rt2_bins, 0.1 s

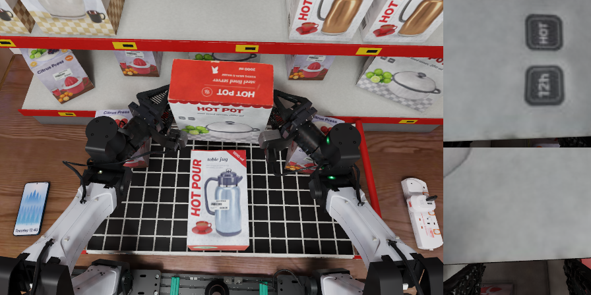R 398 -111 298, 77 64 1, -1 0 100, 63. L 399 128 298, 82 -57 -2, -1 2 -100, 62. Camera 21 4 864, 41 0 -91, 3 -100 1

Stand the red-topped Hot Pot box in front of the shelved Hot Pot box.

0 128 128 126 128 130 127 79 129 128 125 128 129 129 79
